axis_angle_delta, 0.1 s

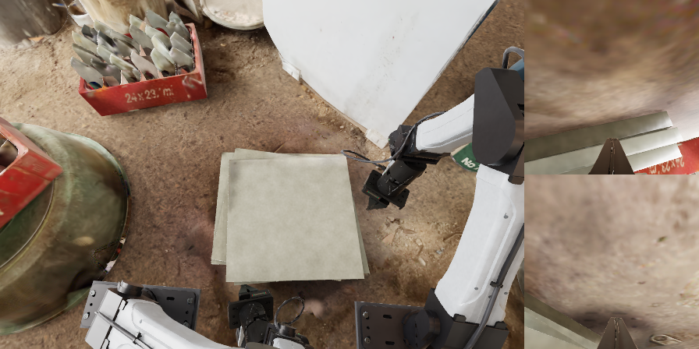R 277 -244 55, -26 20 -94, -51 -86 -4, 0. L 45 82 31, 55 34 -76, -23 94 25, 0. Camera 53 11 776, 38 6 -92, 7 -100 -3

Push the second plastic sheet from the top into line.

right position: -3.4 -0.9 1.1; rotation: 0.14 0.16 -0.98 19.4
left position: 2.4 0.7 1.7; rotation: 0.27 -0.89 -0.38 5.5
